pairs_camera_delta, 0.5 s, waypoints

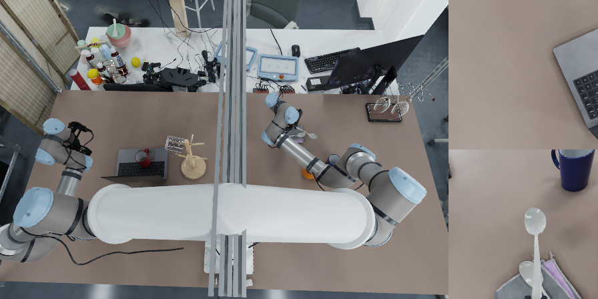R 418 -137 1714, 56 39 73, -43 89 -14, 12. L -758 15 1540, -4 37 93, 93 35 -9, 88. Camera 1634, -1 -42 -91

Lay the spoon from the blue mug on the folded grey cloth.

R: position x=-61 y=+0 z=+77 rotation rx=-15.7 ry=-6.0 rz=-29.7 grip=-12
